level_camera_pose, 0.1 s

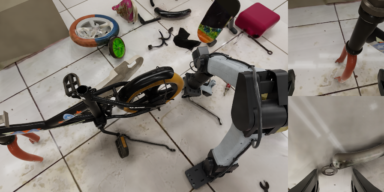R 190 687 335, -26 97 -1, -6 -2 -100, 38. L -406 398 -19, -37 54 75, 89 0 45, 98. Camera 702, 0 91 42, 100 0 0
R547672334474597499494498400038 L399600245463554575589500545098

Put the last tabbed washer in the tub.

R548674334475597500494498400039
